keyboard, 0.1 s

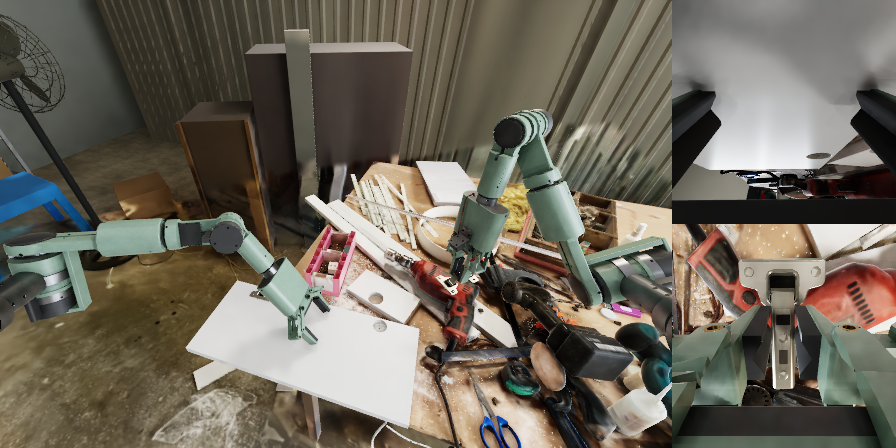R 291 515 473, -3 100 -6, -37 4 93, 15. L -38 639 411, 55 82 -18, 31 0 95, 75. Base. Camera 661, 0 61 79, 100 0 0

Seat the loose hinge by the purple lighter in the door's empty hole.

R> a13 f6 s4 k1 q5 j1 x15
